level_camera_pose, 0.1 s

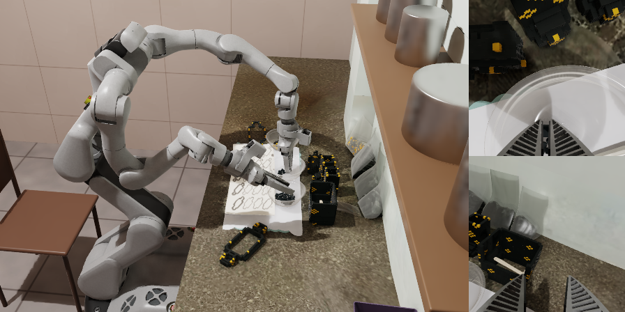R 184 1051 1341, 85 53 4, 18 -22 -96, 49. L 234 1242 1712, 7 100 -1, -37 2 -93, 7. Camera 1262, 0 56 83, 100 0 0
R546763585585553504518478404049 L558810678507600499463502407007

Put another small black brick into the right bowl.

R546763585585553504518478404050 L558805676509600498460502408005
